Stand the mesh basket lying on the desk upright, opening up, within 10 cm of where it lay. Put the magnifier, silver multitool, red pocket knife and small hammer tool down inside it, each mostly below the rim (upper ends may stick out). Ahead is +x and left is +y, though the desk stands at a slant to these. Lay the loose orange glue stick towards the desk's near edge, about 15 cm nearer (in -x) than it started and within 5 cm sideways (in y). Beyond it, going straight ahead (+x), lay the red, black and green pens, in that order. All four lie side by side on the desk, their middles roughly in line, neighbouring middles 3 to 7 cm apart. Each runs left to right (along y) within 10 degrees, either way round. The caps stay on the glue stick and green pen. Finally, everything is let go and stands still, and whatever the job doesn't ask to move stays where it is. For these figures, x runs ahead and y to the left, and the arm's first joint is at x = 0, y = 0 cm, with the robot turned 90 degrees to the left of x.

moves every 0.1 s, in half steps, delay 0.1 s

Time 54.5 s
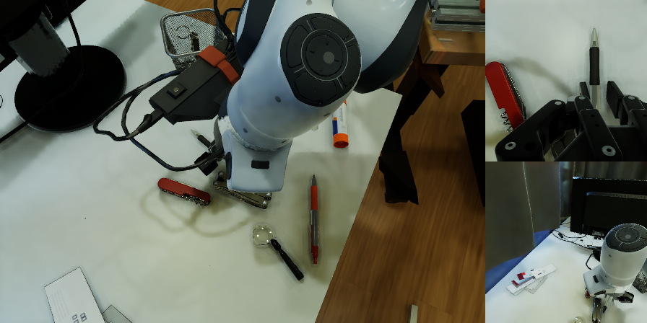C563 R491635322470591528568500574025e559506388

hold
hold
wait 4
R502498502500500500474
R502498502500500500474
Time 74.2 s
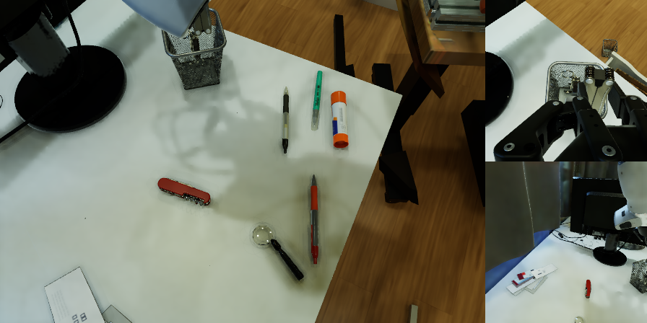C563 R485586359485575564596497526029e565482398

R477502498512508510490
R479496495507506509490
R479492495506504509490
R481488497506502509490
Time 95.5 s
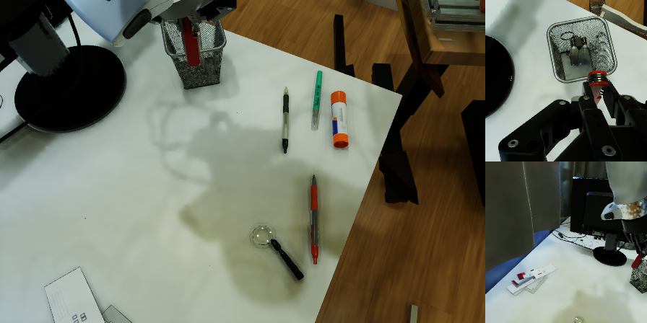C563 R482590348497585552600500506019e561490396

R505474532516480501490
R505472534519478503490
R505468534519478503490
R507468531517480503490
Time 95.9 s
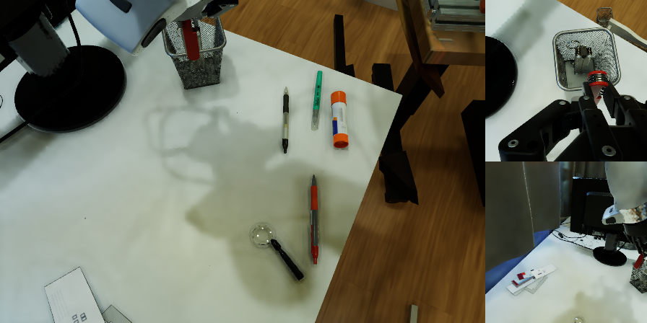C563 R482590351492582557599500514019e561490395

R508470525512484502490
R507474519509490503490
R506476515506492501490
R504478514504494501490
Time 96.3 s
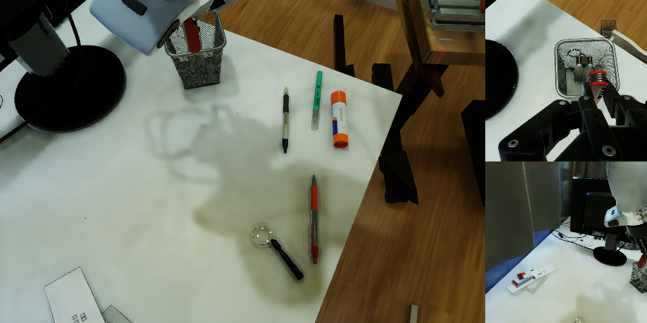C563 R482589352490580559598499518019e562488395

R504478512504494501490
R504478512505494503490
R506480509505494503490
R505486505
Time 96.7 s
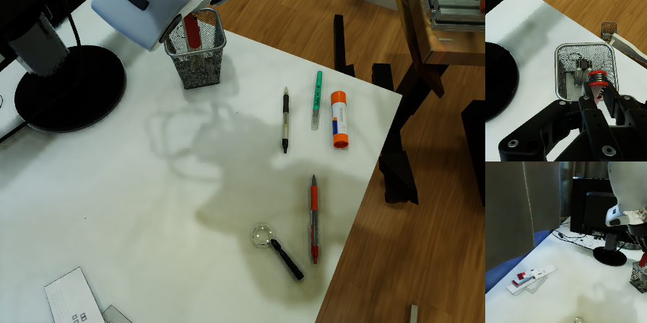C563 R482588353489579560598499519019e563487396

R502494502
hold
R496504499
R496506499
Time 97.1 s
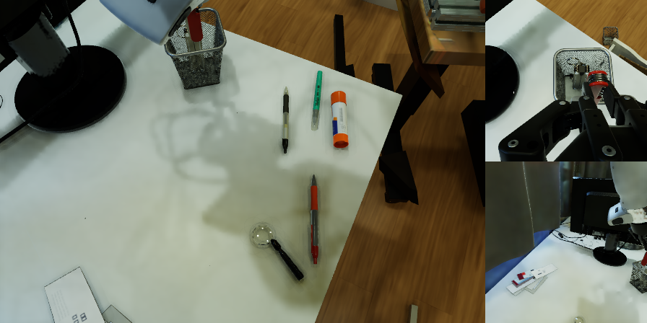C563 R483586354487578561598500521019e565485396

R497504496
R497504496
R497502496
R497502496
R497502496
R497502496
R497502496
R492508526
R486514555
R487514557
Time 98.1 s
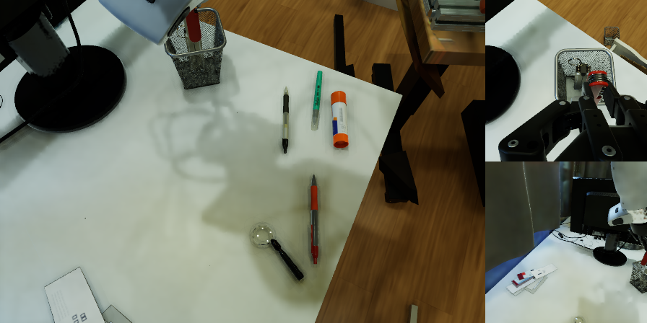C563 R482587356486578561598500521019e564485396

R493536558
R500554549500498498490
R504560540
R508570527
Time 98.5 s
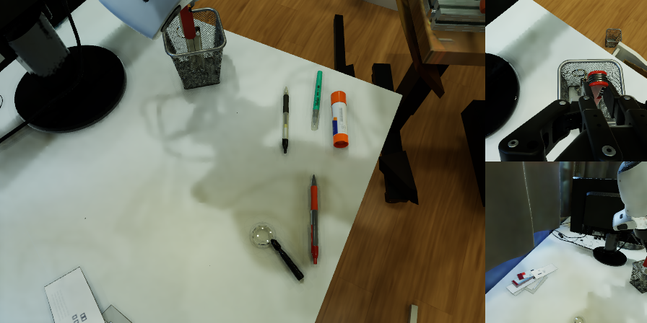C563 R480593362487578561598500522019e562485398

R506572515
R505570507
R503556504
R501548504
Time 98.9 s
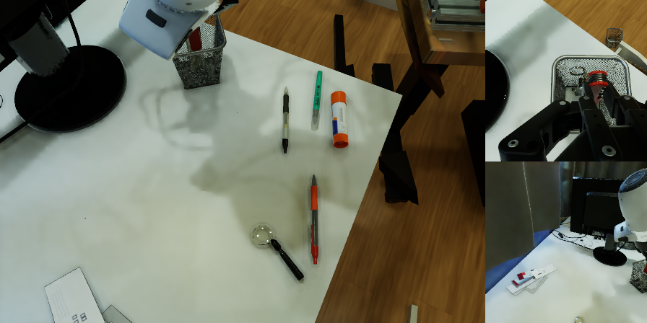C563 R481604365487578561597498524019e561488398

R500538502498504502490
R498526502499504504490
R498524500499506504490
R498524500499506504490
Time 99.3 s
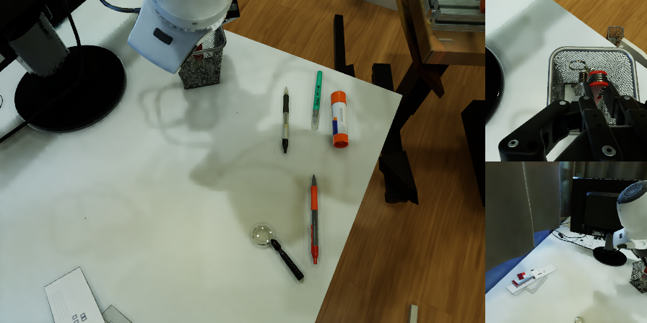C563 R481608365486579560597498524019e560490397

R498524500498506502490
R498526500
R496526501
R496526499499504504490
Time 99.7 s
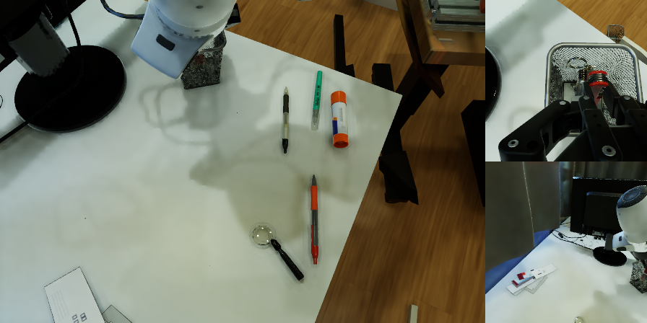C563 R481611365487579560597498524019e559491397

R496522499499504504490
R496516499499506504490
R496510499499506504490
R496506499499506504490
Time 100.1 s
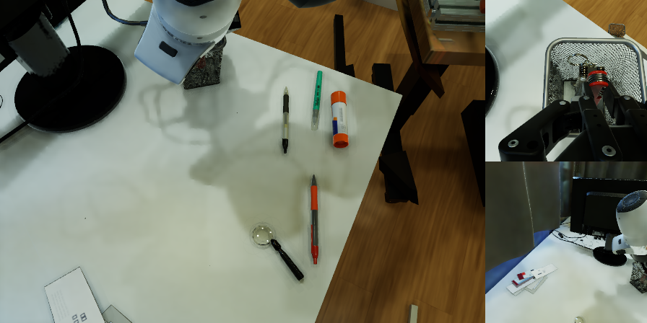C563 R481613365486579560597498524019e559492397

R494504499498506502490
R496504499
R496504499
R498506498
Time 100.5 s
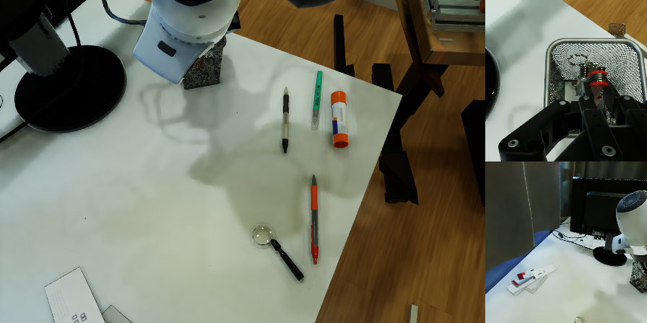C563 R481613365486579560597499523019e558492397

R498504498
hold
hold
hold
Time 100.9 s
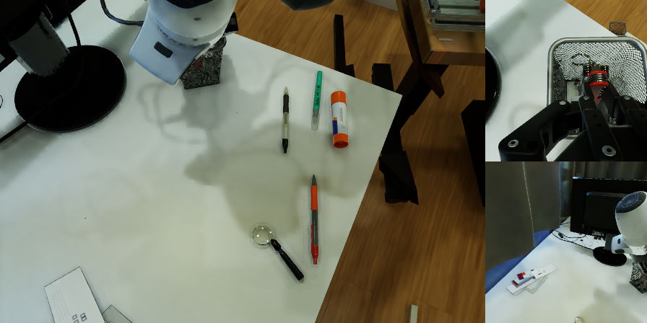C563 R480614365487579560598500522019e558493397

R504498499
R506498499
R506498499
R506498501502500500514
R504498501502500500508
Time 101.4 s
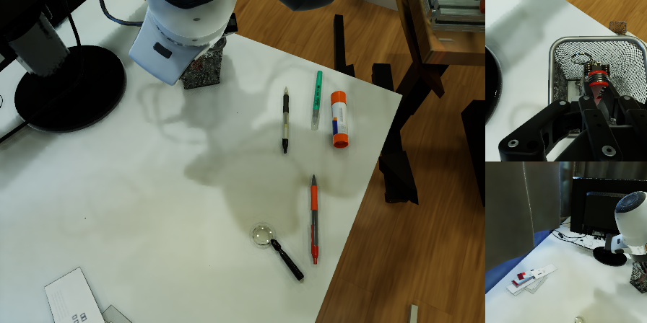C563 R480614365486579560598500522019e558493396

R505498503502500500508
hold
hold
hold
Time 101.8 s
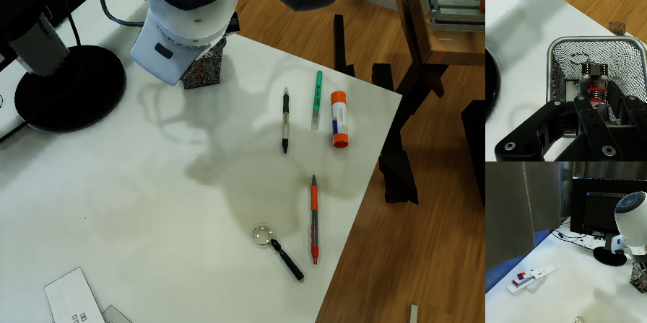C563 R480614365487579560598500522026e558493396

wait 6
R504470485498498500500
R507442468
R519440442483494497500
R526450421468490493500
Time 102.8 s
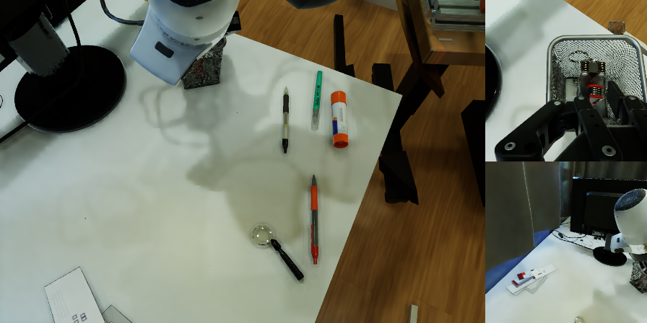C563 R481610361486580559597501523026e559491397

R527468439470492491500
R529492441466490487500
R533510440461486486500
R529516451466488487500
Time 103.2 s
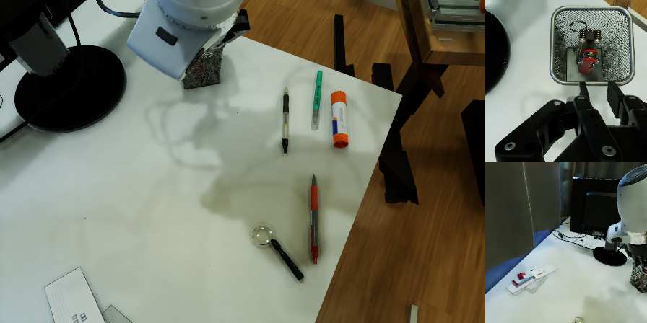C563 R484606350487587547597501525026e560488399

R534516446463486486500
R538514435461486484500
R532508446466488487500
R533506440464486488500
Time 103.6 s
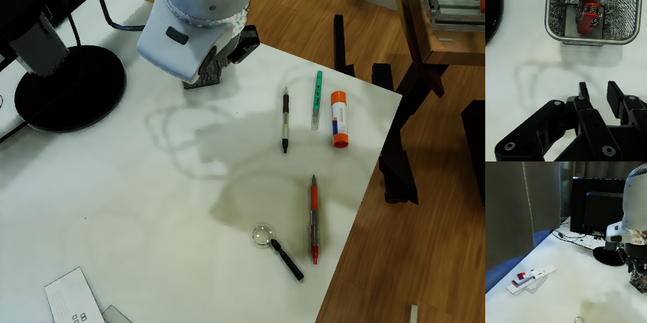C563 R488609341490595531595500530026e559486402

R536508434461484486500
R530506447468486487500
R531506442465486485500
R532510432461486484500
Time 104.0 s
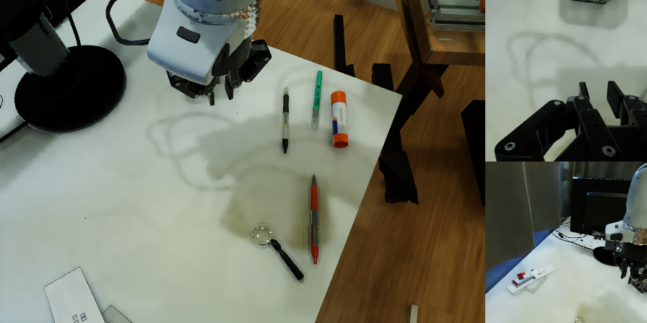C563 R494611330496599513593499535026e557485405

R527510443466488487500
R526516437463488486500
R529522427459486484500
R522520438466488487500
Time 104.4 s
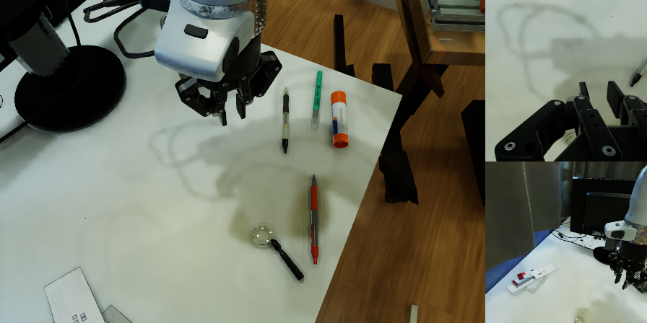C563 R499611320503600496591499540026e555487407

R524522431463488486500
R526522423461488484500
R520516434465488485500
R519518428463488484500
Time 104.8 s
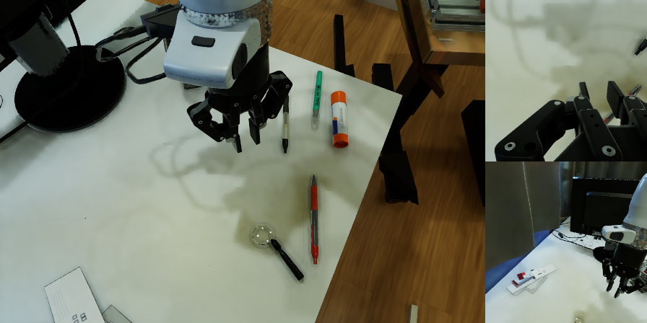C563 R504614310511598482589498545026e551491410

R517518418459488482500
R509516428465490485500
R507520420463490484500
R510520413461490482500
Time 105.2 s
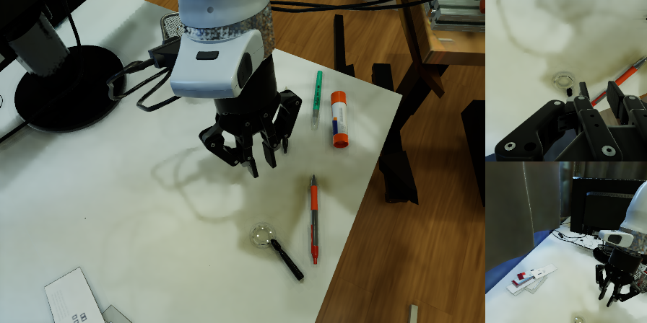C563 R509615302520593470587497550026e547497412

R506518422463492486500
R504520426465494485500
R501518433468494487500
R500516437470494489500
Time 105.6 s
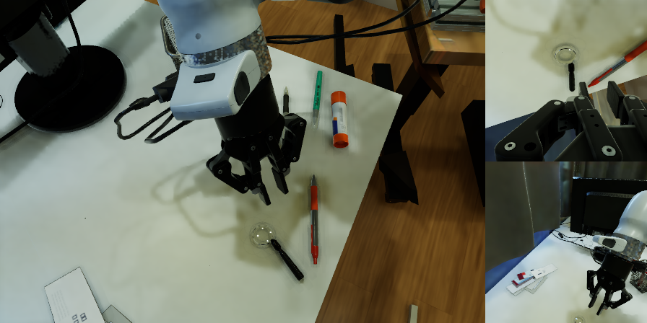C563 R513617293530586458584497554026e543506413

R499514443472494490500
R495512456478496491500
R496510464481496493500
R495508470485496494500
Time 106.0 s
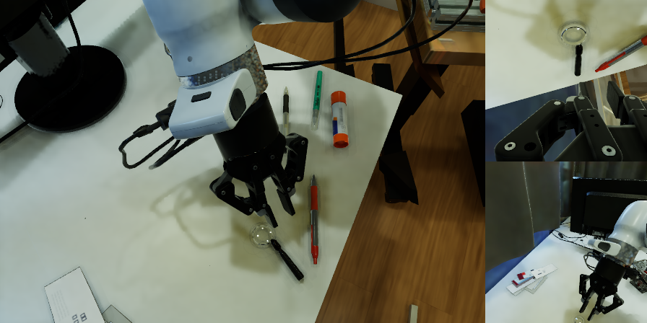C563 R515618286535579450583498556026e541514412

R496508474485496494500
R496508476487496494500
R498508476487496494500
R498508476487496494500
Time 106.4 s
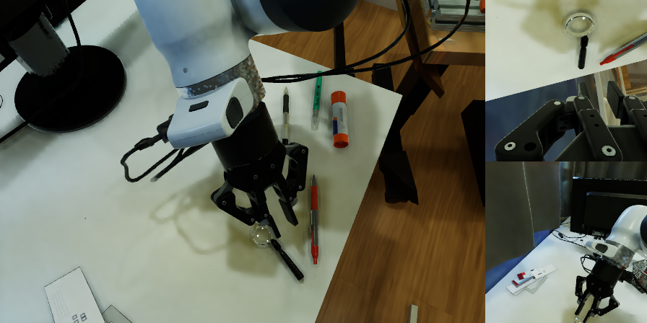C563 R516619282539575447582499557026e540519412

R497508480489496496500
R494508487491498497500
R493508491494498499500
R491506493494498501500
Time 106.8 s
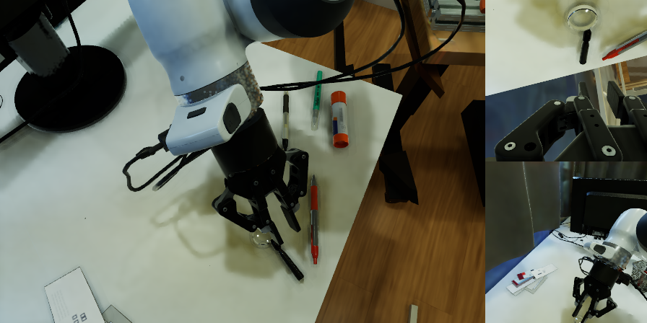C563 R516619281540573445582498558026e540521412

R493506493494498501500
R493506493
R493506495
R495506497
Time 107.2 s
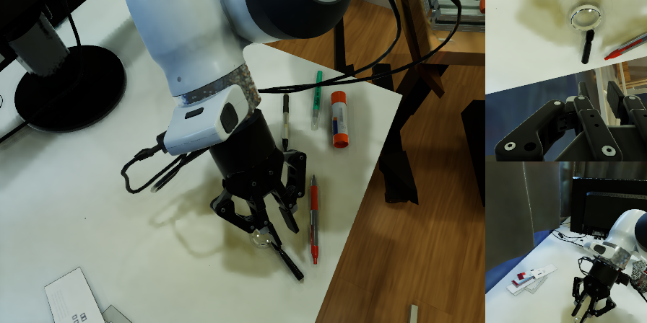C563 R516619280541572444581499558026e540522411

R499504496
hold
hold
hold
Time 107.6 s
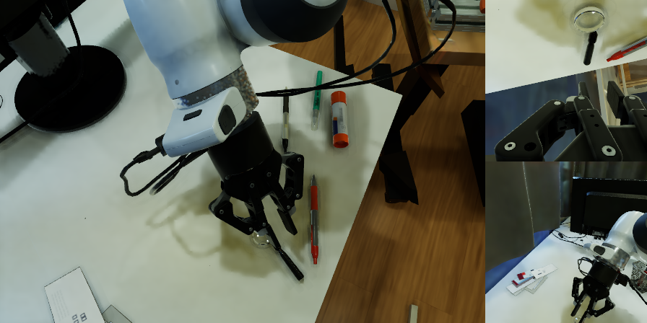C563 R515620280541572443581500558026e540523411

hold
hold
R499500504
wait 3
R499524504
R499542506
R499556504
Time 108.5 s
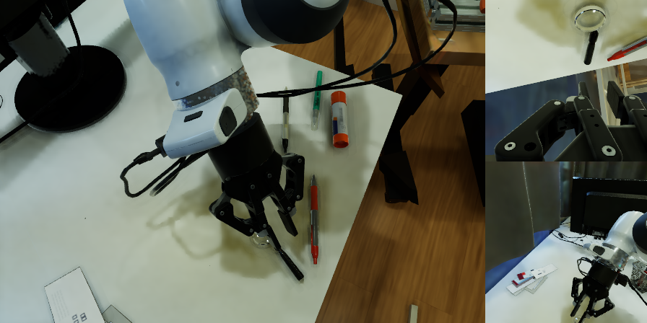C563 R515621280541572444581500558026e540524411

R500548500
R499544494
R497538492
R494534491
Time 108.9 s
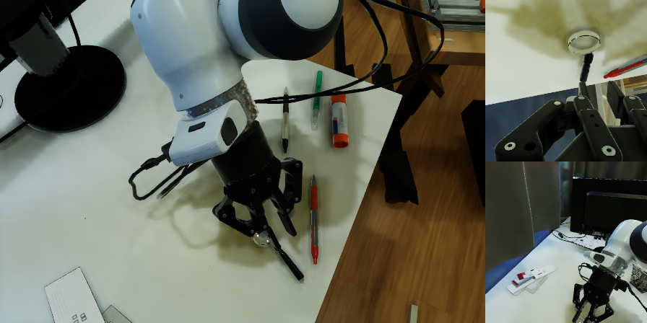C563 R516628281542572444581498559026e540528410

R494530491
R494526491
R495524493
R493524493
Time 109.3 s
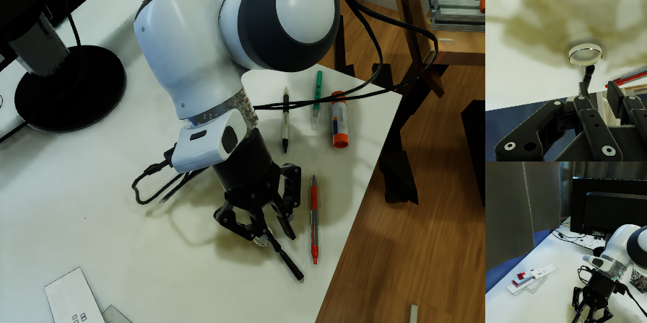C563 R516631281542571444581499559026e541530409

R493522495
R493520495
R495518495e508504485
R495516495e508502485
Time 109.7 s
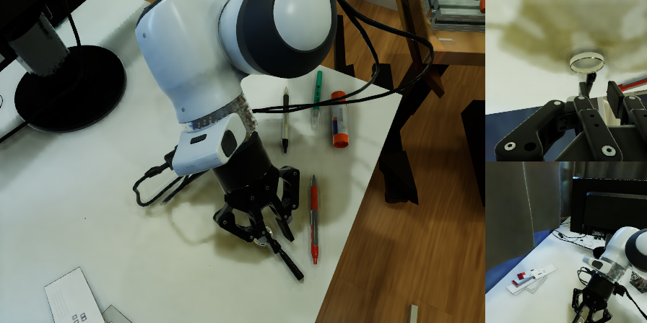C563 R516633281542571444581499559026e541531409

R497512492
R495508495
R495504495
R495504497
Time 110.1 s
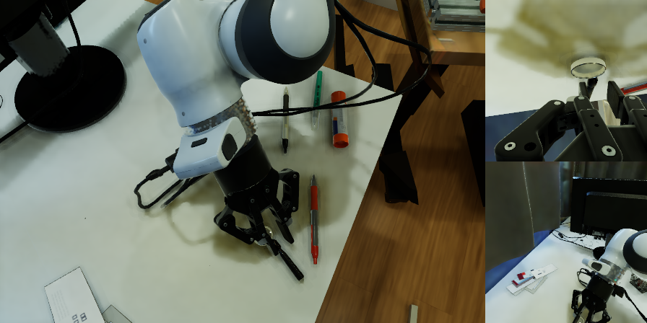C563 R516634280542571444581499559026e542532408

R495504497
R496504499
R498502498
hold
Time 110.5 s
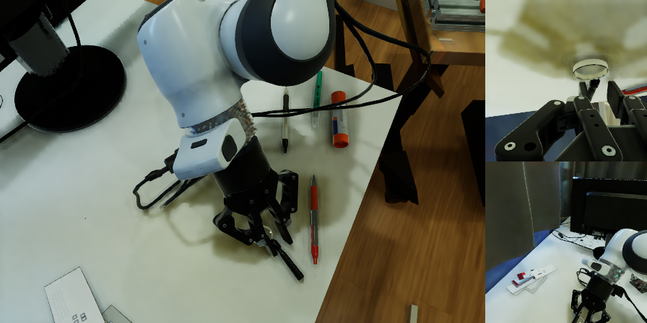C563 R516634280541572444581500559026e542532407

hold
hold
hold
hold
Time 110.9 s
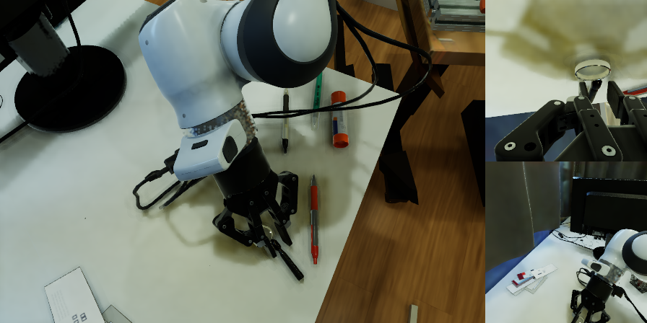C563 R515635280541572443581500558026e542532407

R500498502500500500473
R500498502500500500473
R502500502500500500476
R502500502500500500486
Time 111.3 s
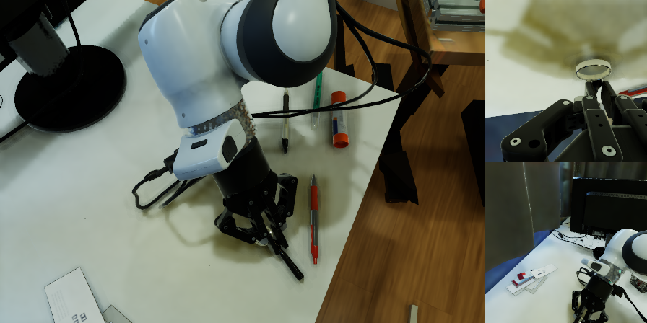C563 R515634280540572443581500558011e542532407

R502500502500500500490
R502500502500500500490
R502500502500500500490
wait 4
R501464506502500502490
R497428509505502503490
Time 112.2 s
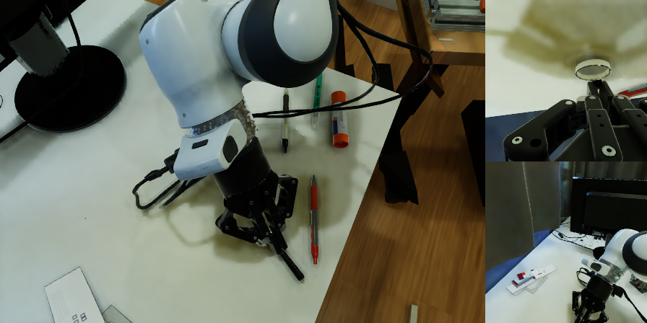C563 R515634280540572443581501558009e542530407

R485406535518508511490
R477396560533512517490
R471412588540514520490
R470432602544516521490
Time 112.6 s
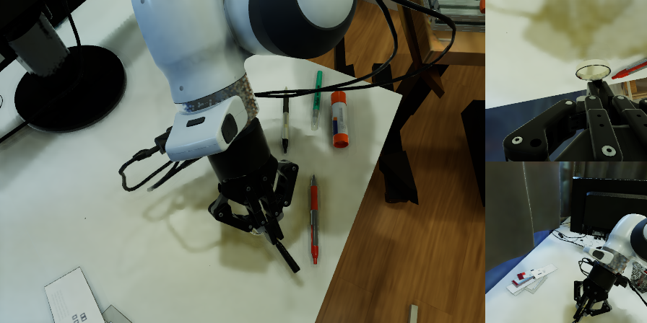C563 R511621284533579448584501555009e543517409

R477454595540514520490
R478466591540514520490
R479468586538514520490
R483470572535512519490
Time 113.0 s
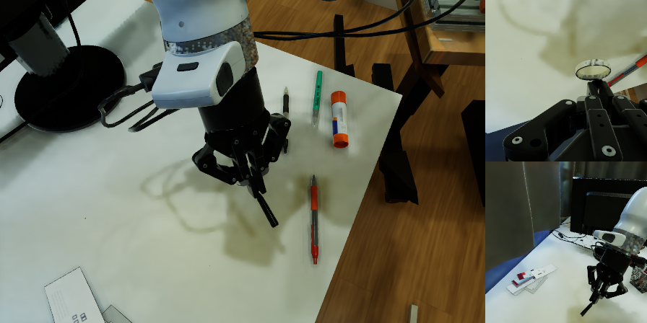C563 R505615298521590462587500549009e547500410

R483466572535512519490
R484462576537512518490
R489466571537510514490
R488464575539510514490
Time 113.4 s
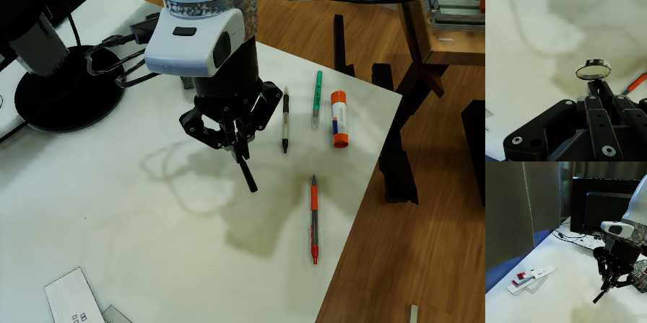C563 R500610308511596474590501544009e551490409

R486464577541512514490
R489468569537512514490
R487468569539512514490
R487468573541512514490
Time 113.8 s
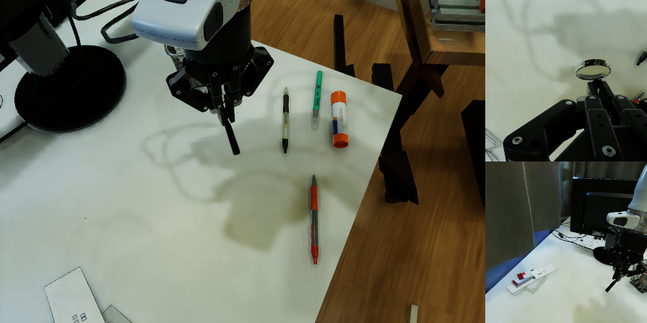C563 R495604321502600492593501538009e558482408

R488472567538510512490
R484470567538510512490
R481470570540512512490
R481474562538510510490
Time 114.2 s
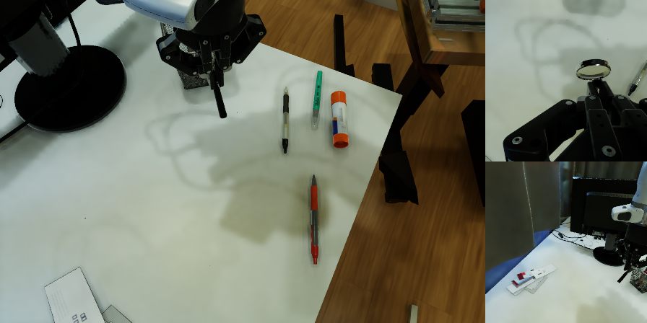C563 R491599333497599510595500532009e562478407

R478474554536510510490
R479476546534510511490
R480480540532508509490
R483484531528508510490
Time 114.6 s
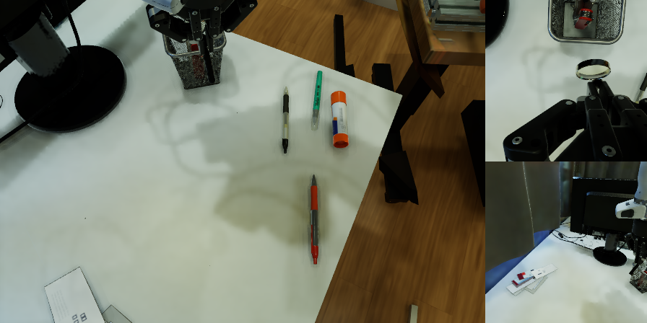C563 R488595342494597524596499528009e564477406

R487490518523506506490
R490494512519504507490
R491496507519504505490
R491498506517502505490
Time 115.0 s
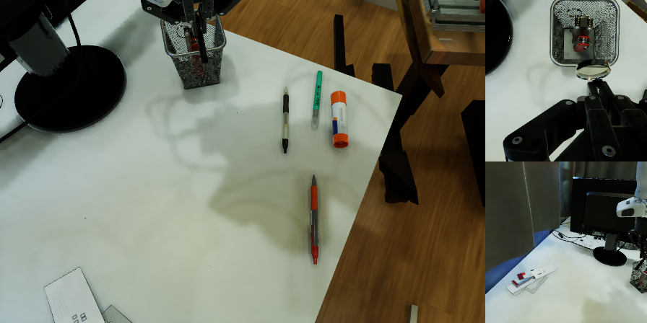C563 R486592348492594533597499524009e565477405

R490498504517502505490
R490500504515502506490
R492502503515502504490
R492502501515504504490
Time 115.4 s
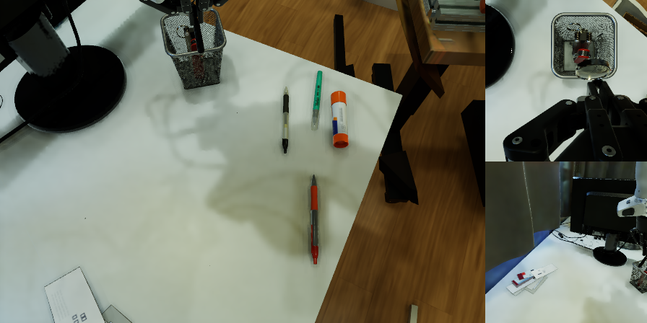C563 R485590351492592537597499523009e565477405

R493504497513502504490
R494506491511502504490
R496510486509500505490
R497512484509500503490
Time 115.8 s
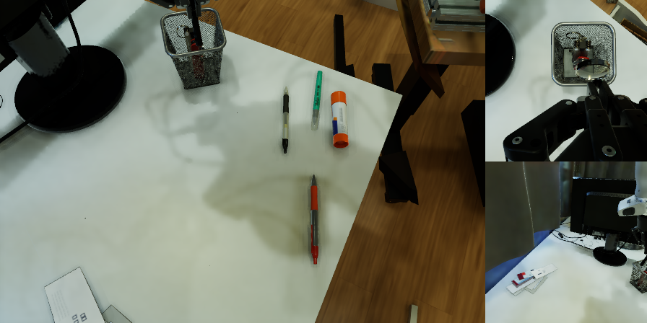C563 R484589353492591540598499522009e565477405

R497512484509500503490
R497512484509500503490
R497512484507500503490
R496512486
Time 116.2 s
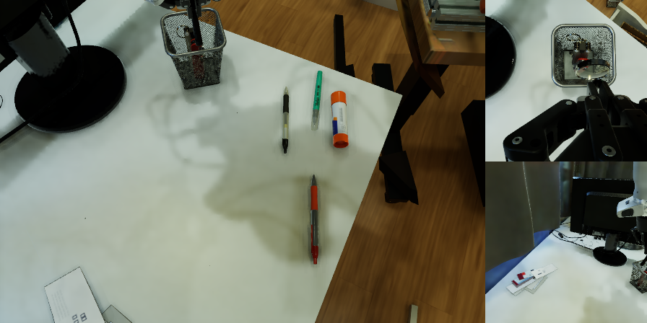C563 R484589352491590542598500522009e565478404

R496508490
R497502494
hold
R500496500
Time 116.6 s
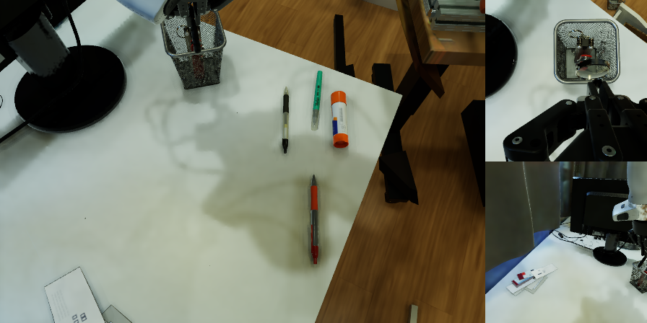C563 R483591351490589544598500522009e564480402

R502496502
R503498504
R503500504
R503500504
